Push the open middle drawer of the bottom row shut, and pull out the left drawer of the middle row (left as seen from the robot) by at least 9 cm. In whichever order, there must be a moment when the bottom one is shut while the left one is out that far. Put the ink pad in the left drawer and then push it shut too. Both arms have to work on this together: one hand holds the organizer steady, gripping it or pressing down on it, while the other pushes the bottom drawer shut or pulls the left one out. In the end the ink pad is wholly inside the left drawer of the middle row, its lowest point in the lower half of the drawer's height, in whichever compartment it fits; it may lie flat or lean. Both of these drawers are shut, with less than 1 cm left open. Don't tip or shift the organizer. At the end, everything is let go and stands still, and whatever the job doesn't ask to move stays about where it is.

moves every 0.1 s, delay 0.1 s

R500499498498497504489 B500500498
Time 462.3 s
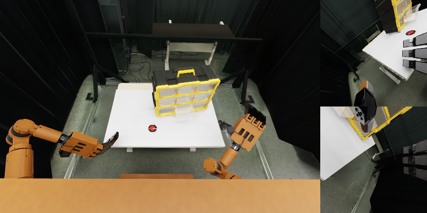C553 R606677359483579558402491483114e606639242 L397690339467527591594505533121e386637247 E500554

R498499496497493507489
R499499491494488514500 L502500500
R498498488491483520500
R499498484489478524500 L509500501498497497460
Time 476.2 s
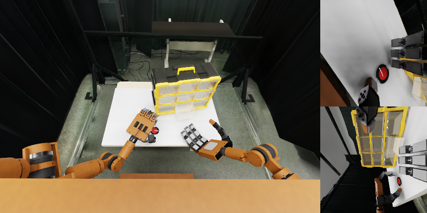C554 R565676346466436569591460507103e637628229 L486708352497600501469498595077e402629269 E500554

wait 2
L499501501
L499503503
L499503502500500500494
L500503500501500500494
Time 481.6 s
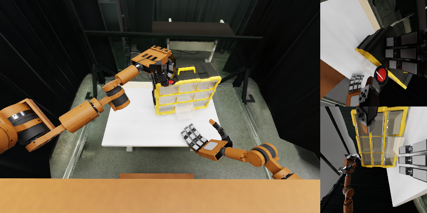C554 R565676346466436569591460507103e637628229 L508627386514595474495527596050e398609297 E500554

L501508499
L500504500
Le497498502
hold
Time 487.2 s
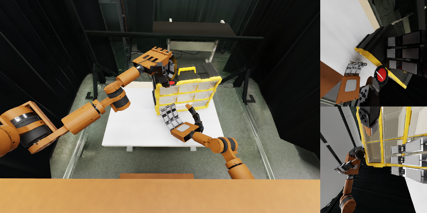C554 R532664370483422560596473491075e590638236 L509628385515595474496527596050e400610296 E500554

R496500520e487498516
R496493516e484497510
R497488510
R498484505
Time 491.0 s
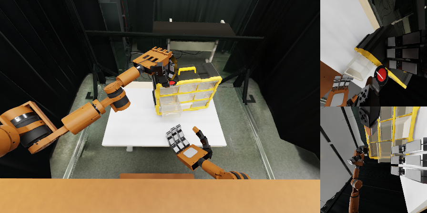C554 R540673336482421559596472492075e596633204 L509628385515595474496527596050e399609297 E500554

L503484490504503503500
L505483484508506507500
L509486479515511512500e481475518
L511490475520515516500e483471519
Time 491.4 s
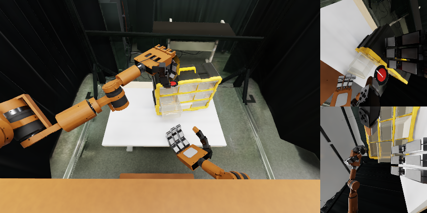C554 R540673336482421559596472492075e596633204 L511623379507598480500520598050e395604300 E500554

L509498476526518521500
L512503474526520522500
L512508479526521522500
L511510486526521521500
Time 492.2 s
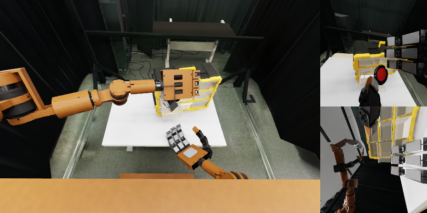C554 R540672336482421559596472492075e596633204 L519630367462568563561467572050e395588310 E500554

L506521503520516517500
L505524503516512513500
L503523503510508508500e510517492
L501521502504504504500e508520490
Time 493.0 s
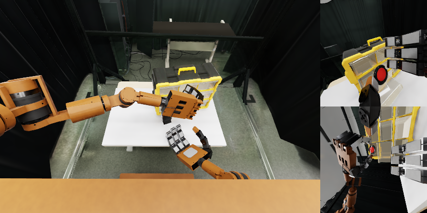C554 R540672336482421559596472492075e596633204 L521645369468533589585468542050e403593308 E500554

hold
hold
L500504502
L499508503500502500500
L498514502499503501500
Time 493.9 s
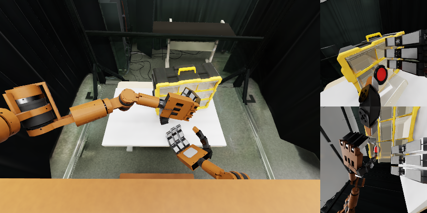C554 R540672336482421559596472492075e596633204 L520653371471532590587468539050e405597305 E500554

L500513499e504511492
L500508499
L500505499
L500503500500500500515
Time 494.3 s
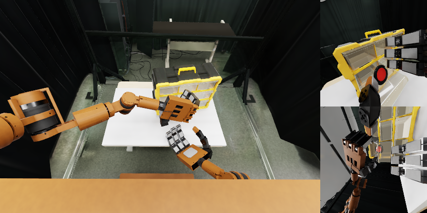C554 R540672336482421559596472492075e596633204 L520656372471532590586468539050e407601302 E500554

L500501500500500500515
hold
hold
hold
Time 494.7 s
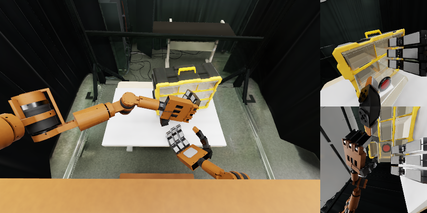C554 R540672336482421559596472492075e596633204 L520657372472532590586467539063e407601302 E500554

hold
hold
L500493500
L500486500
L500474501
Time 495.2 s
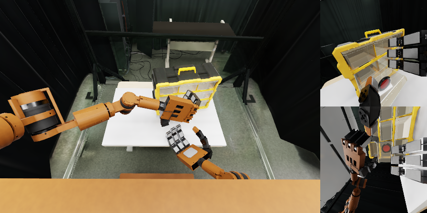C554 R540672336482421559596472492075e596633204 L521656370472534590586468539064e407600303 E500554

L500463502
L500469503
L500478502
L499488501e498500501
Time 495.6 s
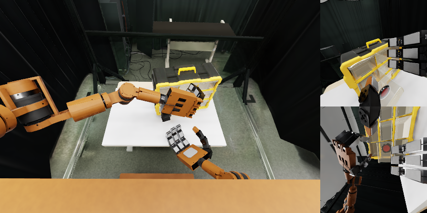C554 R540672336482421559596472492075e596633204 L521642371472533590586468538064e404594307 E500554

L500497501e500505498
hold
hold
hold
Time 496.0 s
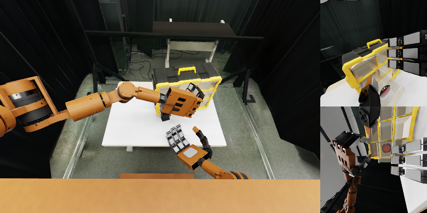C554 R540672336482421559596472492075e596633204 L521642370472533590587468538064e403594307 E500554

R499497505 L494499498500500500529
R498494511 L489499496500500500529
R495492520 L479498494501500500507
R493488529 L470496491
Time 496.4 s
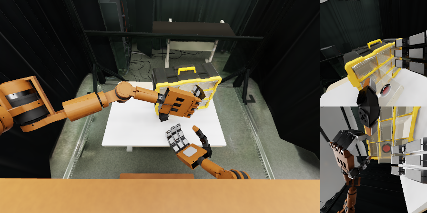C554 R539671339482422559596472492075e595634206 L518641369472533590587468538093e398594307 E500554

R493491532 L462495488
R493494533500499501500e494508531 L456496487e454506490
R493497533e495507532 L454495487e455507486
R492497533 L454496487
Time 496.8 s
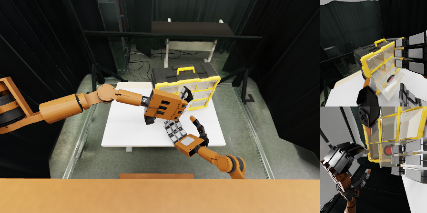C554 R536668353482421559596472493074e591636218 L501639364472532590587468538092e381594305 E500554

R492497532 L455496486
R493497532 L455496486
R493497531 L455495486
R493498529 L454495486e460500475
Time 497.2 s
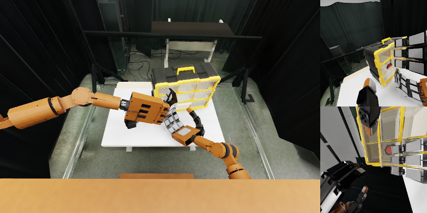C554 R533667367482421559596473493074e587637231 L482637358472532590587468538092e362593299 E500554

R495499523 L459496488e466502475
R496499517 L465498489
R497499511 L475499492
R498499506 L484499495
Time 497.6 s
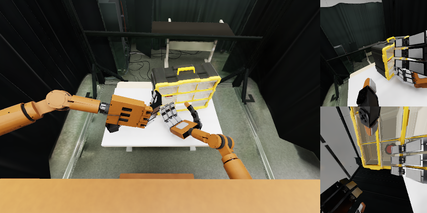C554 R531667375482421559596473493074e585637240 L466635353472532590587468539092e348592290 E500554

R499500503 L492500498
hold
hold
hold
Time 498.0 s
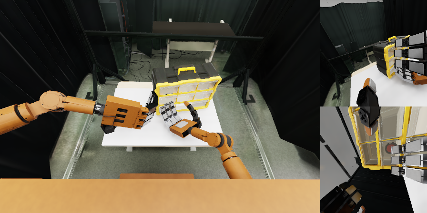C554 R531666377482421559596473493074e585637241 L463635352472532590587468539092e345591288 E500554

hold
R504502492500500499512
R509503485500500499512
R516505471
R523507459
R525508455
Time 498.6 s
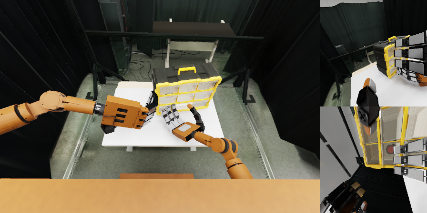C554 R536667368482421559596472493085e589637233 L463635352472532590587468539092e345591288 E500554

R526509454
R519507466
R512505478
R506503489
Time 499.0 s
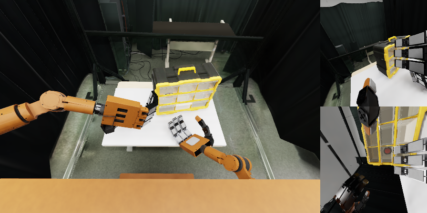C554 R545671351481422560596471493085e597636217 L463635352472532590587468538092e345591288 E500554

R502501498
hold
hold
hold
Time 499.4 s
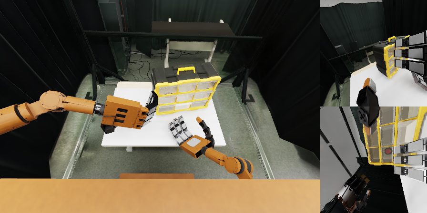C554 R545670350481422559596472493085e598636215 L463635352472532590587468539092e345591288 E500554

hold
hold
hold
hold
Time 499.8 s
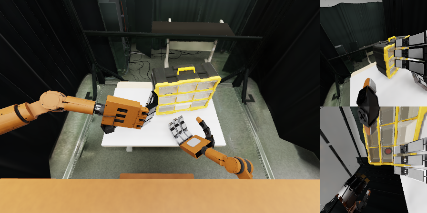C554 R545670350481422559596472493085e598636215 L463635352472532590587468539092e345591288 E500554

hold
hold
hold
hold
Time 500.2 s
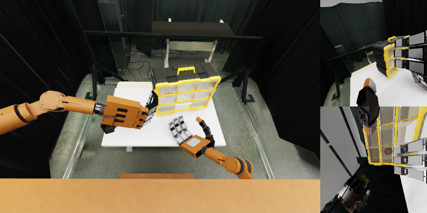C554 R545670350481422559596472493085e598636215 L463635352472532590587468539092e345591288 E500554

hold
hold
hold
hold
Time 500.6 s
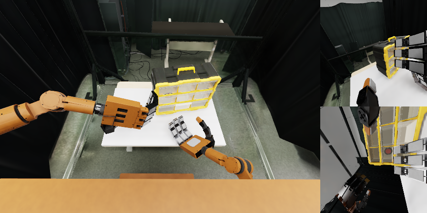C554 R545670350481422559596472493085e598636215 L463635352472532590587468539092e345591288 E500554

done
